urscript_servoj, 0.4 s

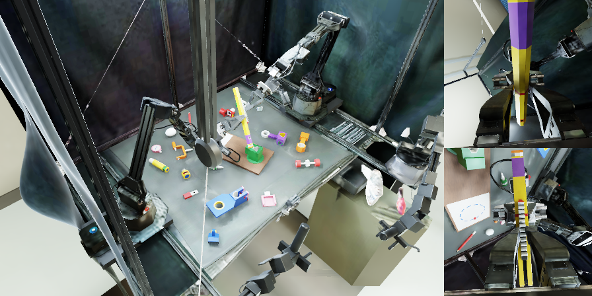R joints 0 -21 40 -11 21 -105, 10 -69 233, 5 77 -63, -43 59 68, 7. L joints 17 33 29 42 -92 114, 5 -43 207, -46 -80 38, 46 -58 -67, 21. Camera -682 661 1017, 54 -46 -71, -66 -75 0
servoj([0.0051, -0.3742, 0.6919, -0.1896, 0.3607, -1.8245]) # right
rq_move(226) # right
servoj([0.2981, 0.5700, 0.4975, 0.7397, -1.6119, 1.9877]) # left
rq_move(165) # left

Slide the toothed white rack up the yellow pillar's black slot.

servoj([0.0046, -0.3735, 0.6896, -0.1869, 0.3685, -1.8224]) # right
rq_move(177) # right
servoj([0.3024, 0.5731, 0.4946, 0.7440, -1.6163, 1.9856]) # left
rq_move(255) # left
